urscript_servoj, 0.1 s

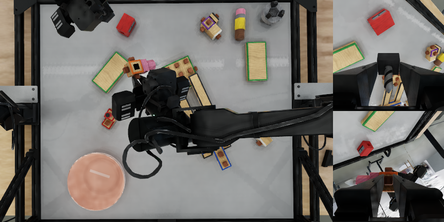R joints 5 114 93 -25 43 73, 76 66 199, 64 55 -54, -28 82 50, 13. L joints 47 102 86 -57 17 103, 252 151 174, 1 -42 -91, 52 -78 36, 30. Camera -5 -6 716, 1 1 -100, -1 -100 -1
servoj([0.0908, 1.9977, 1.6267, -0.4374, 0.7570, 1.2795]) # right
rq_move(213) # right
servoj([0.8209, 1.7751, 1.4953, -0.9939, 0.2882, 1.7908]) # left
rq_move(160) # left

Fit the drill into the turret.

servoj([0.0916, 2.0085, 1.6319, -0.4323, 0.7718, 1.2941]) # right
rq_move(255) # right
servoj([0.8150, 1.7649, 1.4946, -0.9939, 0.2890, 1.7936]) # left
rq_move(255) # left
